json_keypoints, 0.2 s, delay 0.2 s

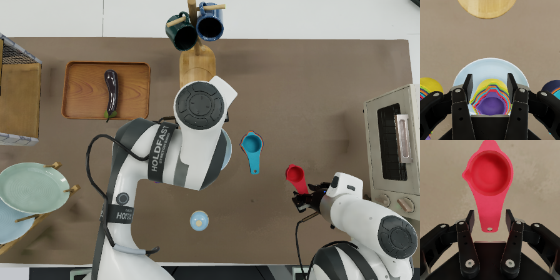R 371 -321 23, 12 6 -99, 43 -90 0, 54. L 590 16 123, 14 2 -99, 8 -100 -1, 50. Camera 461 -5 753, 11 0 -99, 0 -100 0
{"right": {"points": [356.5, -327.8, 141.5, 354.7, -287.6, 22.5, 386.8, -354.2, 22.5]}, "left": {"points": [574.1, 13.7, 241.9, 593.1, -18.4, 122.6, 587.6, 51.4, 123.5]}}

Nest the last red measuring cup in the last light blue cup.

{"right": {"points": [356.4, -327.8, 147.0, 366.3, -311.8, 28.1, 375.1, -330.0, 28.1]}, "left": {"points": [574.2, 13.7, 241.8, 593.3, -18.0, 122.5, 587.8, 51.1, 123.4]}}
